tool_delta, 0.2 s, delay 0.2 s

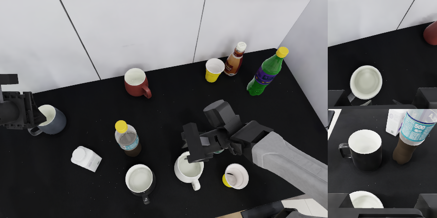R 70 665 161, -75 65 -11, -21 -9 97, 35. L -391 598 247, 17 80 58, 98 -15 -9, 36. Camera 749, 0 90 43, 100 0 0

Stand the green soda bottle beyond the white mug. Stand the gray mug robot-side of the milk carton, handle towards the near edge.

R518503476499500500499 L500500500500500500499
